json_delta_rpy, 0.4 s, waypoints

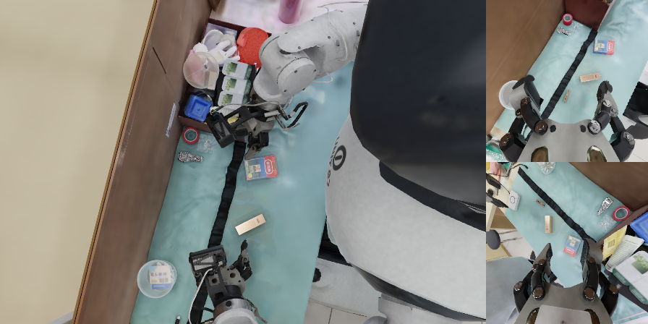R 280 -58 190, 22 58 -78, 65 -68 -33, 57. L 276 181 171, 39 -66 -64, -86 -51 0, 107. Camera 233 123 1148, 4 -15 -99, -97 -24 0

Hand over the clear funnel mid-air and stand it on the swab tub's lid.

{"right": {"position": {"x": 42.0, "y": -121.6, "z": 38.5}, "rotation": {"roll": -2.9, "pitch": -27.8, "yaw": 2.4}, "grip": 0.46}, "left": {"position": {"x": -0.7, "y": 0.2, "z": 1.0}, "rotation": {"roll": 0.2, "pitch": -0.1, "yaw": -0.4}, "grip": 0.90}}
